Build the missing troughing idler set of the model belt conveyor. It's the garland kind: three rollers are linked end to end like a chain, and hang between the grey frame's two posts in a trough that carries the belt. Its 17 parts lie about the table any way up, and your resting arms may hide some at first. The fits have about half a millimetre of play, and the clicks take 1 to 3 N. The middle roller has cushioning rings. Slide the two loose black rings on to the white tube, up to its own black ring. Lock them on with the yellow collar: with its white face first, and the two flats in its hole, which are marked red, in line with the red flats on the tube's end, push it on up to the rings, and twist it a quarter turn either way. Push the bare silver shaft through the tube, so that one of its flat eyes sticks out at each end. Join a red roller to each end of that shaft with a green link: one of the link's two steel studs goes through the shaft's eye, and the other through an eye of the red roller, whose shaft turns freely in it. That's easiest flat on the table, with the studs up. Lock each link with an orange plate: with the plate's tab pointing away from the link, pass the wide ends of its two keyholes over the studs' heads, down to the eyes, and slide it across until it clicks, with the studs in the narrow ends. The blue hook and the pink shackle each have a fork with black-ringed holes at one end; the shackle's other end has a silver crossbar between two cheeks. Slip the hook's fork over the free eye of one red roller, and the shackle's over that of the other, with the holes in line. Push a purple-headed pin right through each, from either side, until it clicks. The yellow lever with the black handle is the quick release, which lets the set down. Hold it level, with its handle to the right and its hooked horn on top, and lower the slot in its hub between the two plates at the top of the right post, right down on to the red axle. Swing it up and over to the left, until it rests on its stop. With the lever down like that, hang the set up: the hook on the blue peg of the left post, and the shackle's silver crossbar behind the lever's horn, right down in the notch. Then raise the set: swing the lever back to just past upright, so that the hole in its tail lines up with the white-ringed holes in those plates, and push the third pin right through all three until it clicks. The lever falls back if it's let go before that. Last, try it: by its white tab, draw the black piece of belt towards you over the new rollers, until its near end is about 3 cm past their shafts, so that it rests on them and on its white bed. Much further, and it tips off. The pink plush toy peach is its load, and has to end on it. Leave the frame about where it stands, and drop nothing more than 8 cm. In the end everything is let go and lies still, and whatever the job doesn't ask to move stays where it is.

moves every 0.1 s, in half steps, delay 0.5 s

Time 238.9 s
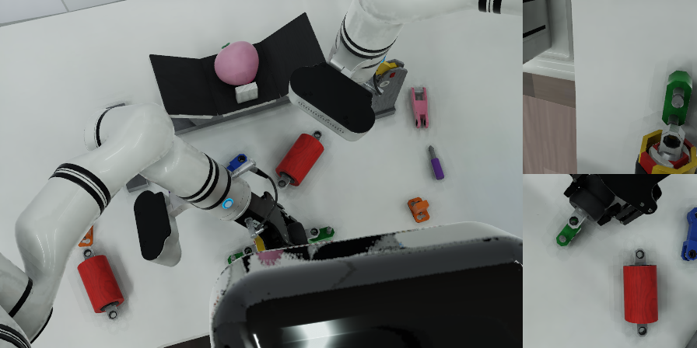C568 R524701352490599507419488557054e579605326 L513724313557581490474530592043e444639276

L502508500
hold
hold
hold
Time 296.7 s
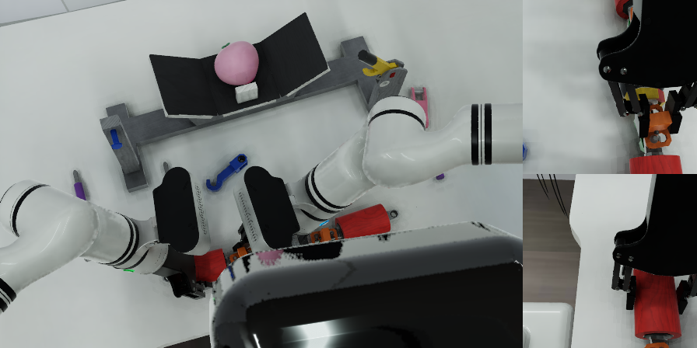C568 R494722307452586486470499595018e584634312 L480727304537593506520499402042e422640254

L487500516
L487500516
L487500516
L487500516
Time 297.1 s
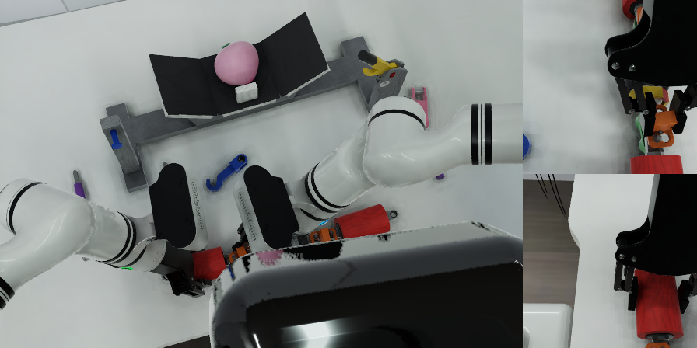C568 R494722307452586486470499595018e584634312 L480727304538592506523497403042e423640254

L488500514
L488500514
L488500514
L490500513
L493500509506498503490
L497500506
L500500502
R499500496498500500514 L500500502502500502514
R498500498498500500514 L497500504502500500514
R498500502500500500511 L497498506502500500512
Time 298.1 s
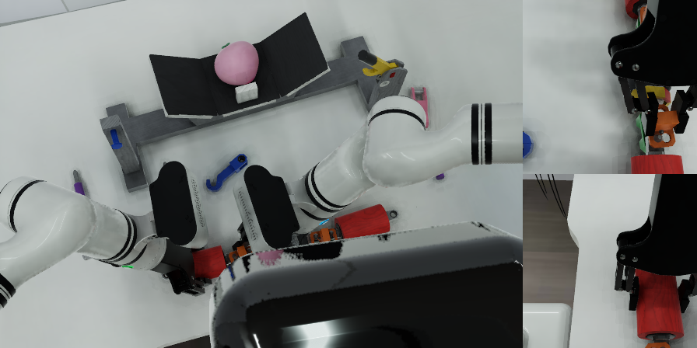C568 R494722307452586486470499595018e584634312 L480727304537593507523498403042e423640254

R499500510
R499500510
R497500510
R497500510
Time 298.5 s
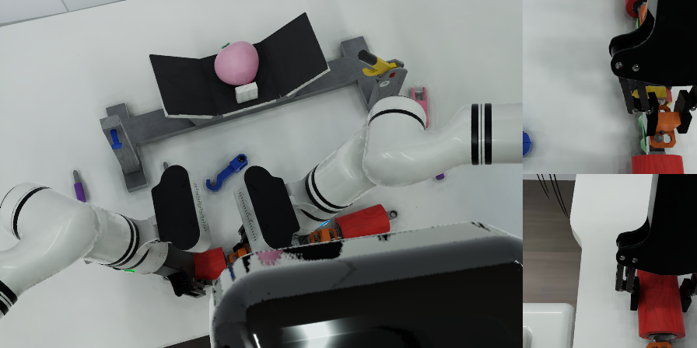C568 R494722305452586484470501595028e584634312 L480727305536593509524500403052e423640253

R506472515502506498500 L498474500
R515444522501512496500 L500448500
R530458541497520491500 L497442520500490500500
R547482550494530485500 L493448533500480502500
R551492548494534485500 L493464545500474502477
